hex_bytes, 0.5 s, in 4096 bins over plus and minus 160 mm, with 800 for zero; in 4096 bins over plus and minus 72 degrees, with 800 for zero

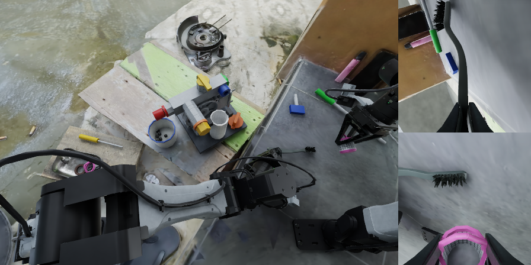R 384 454 172, -33 88 -33, 92 38 11, 35. L 218 499 152, 64 40 66, -46 88 -10, 7. Camera 692, 0 92 39, 100 0 0

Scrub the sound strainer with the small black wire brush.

8D27988CA7ED7D876EFFF8038057FD7FF80280AFFF
